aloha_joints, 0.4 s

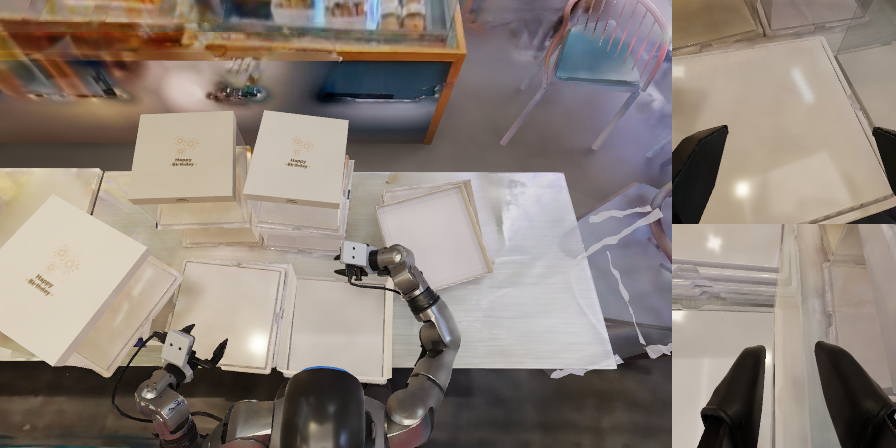R joints -69 -43 35 12 24 32 67, 335 -13 168, 8 81 -59, 100 -5 6, 28. L joints 17 39 72 -47 -19 75 -78, 165 274 191, 76 -34 -56, -36 -93 7, 82. Camera 59 -10 1056, 40 0 -92, 0 -100 0
[0.305, 0.680, 1.256, -0.821, -0.340, 1.304, -1.367, 1.00, -1.196, -0.743, 0.607, 0.202, 0.418, 0.558, 1.176, 0.34]

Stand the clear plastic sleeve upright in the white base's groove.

[0.305, 0.680, 1.256, -0.821, -0.340, 1.304, -1.367, 1.00, -1.291, -0.772, 0.579, 0.192, 0.456, 0.678, 1.219, 0.45]
